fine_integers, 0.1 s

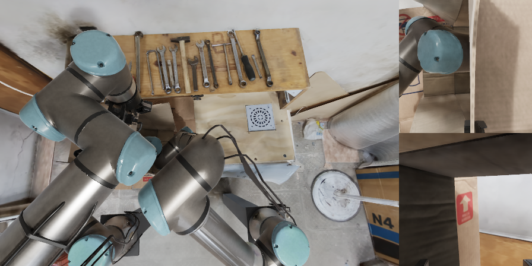R 380 389 123, 13 82 -55, 6 55 83, 87. L 430 162 441, 2 14 -99, 18 97 14, 4. Camera 216 -36 1024, 22 -1 -97, -5 -100 0
37974,38926,12312,1779,26883,14423,8709,43024,16238,44087,2777,31135,2153,401

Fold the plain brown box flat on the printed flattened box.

36172,28900,15605,1641,26306,15375,5821,43032,16235,44111,2777,31148,2157,3
